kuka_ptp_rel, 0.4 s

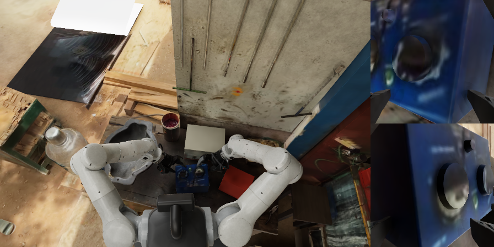R joints -140 46 103 -104 -22 -46 -15, 337 -141 132, -15 65 -75, 13 76 63, 79. L joints 149 63 -120 -106 -1 -31 -3, 336 -2 131, -15 -61 -78, -10 79 -60, 79. Camera -99 -34 1329, 52 -1 -86, -4 -100 -1

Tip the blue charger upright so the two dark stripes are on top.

R: PTP_REL {A1 -0.38, A2 0.86, A3 0.24, A4 0.29, A5 1.16, A6 -0.37, A7 0.13}
R: GRIP(79.5)
L: PTP_REL {A1 0.42, A2 0.16, A3 -0.31, A4 0.15, A5 -0.13, A6 0.13, A7 0.34}
L: GRIP(79.6)
